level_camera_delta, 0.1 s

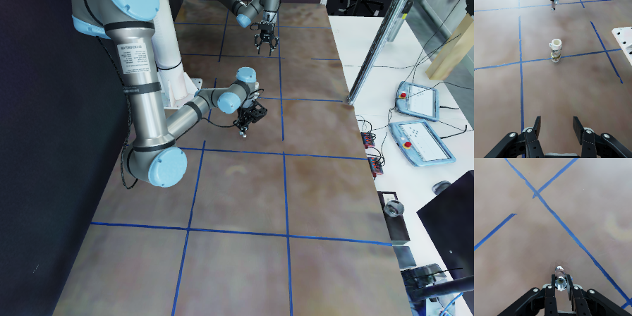R 32 920 818, 0 100 0, -72 -1 -70, 24. L 156 861 1347, -9 93 -35, -97 0 25, 63. Camera 995, -1 82 57, 100 1 0

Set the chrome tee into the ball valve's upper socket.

R501475499500500500476 L503500513499500500499
